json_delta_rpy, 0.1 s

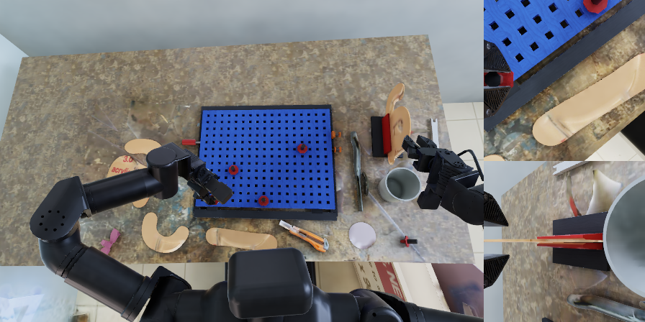R 474 -474 215, 71 -5 -70, 7 100 0, 30. L 307 183 117, -24 -9 -97, -76 63 13, 15. Camera 145 -14 1127, 28 9 -95, 1 -100 -9

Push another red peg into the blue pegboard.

{"left": {"position": {"x": 1.3, "y": -21.1, "z": -6.0}, "rotation": {"roll": -2.1, "pitch": 0.0, "yaw": -1.3}, "grip": 0.00}}
